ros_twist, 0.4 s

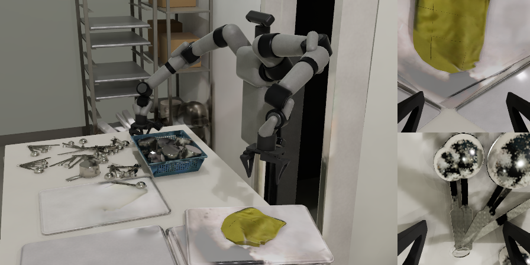R 400 -424 13, 6 -3 -100, 62 78 1, 81. L 249 554 228, 6 6 -100, -62 79 0, 89. Camera 873 1698 840, -32 -88 -34, -94 34 0

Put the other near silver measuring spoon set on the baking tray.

right_twist: {linear: {x: 0.001, y: 0.000, z: -0.005}, angular: {x: -0.01, y: -0.01, z: 0.01}}
right_gripper: {position: 0.024}
left_twist: {linear: {x: 0.000, y: 0.000, z: 0.000}, angular: {x: 0.00, y: 0.00, z: 0.00}}
left_gripper: {position: 0.090}
